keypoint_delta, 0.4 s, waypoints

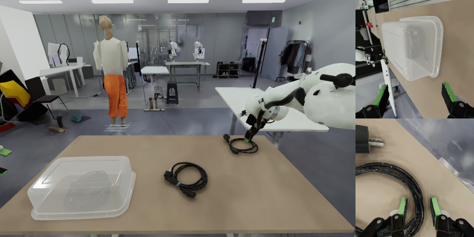R 430 522 843, -18 96 19, 74 0 67, 38. L -598 383 455, 87 50 5, -50 87 -3, 83. Camera 535, 0 41 91, 100 0 0

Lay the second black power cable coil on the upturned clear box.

R500499500527499525471499474 L500500500502496500498504500
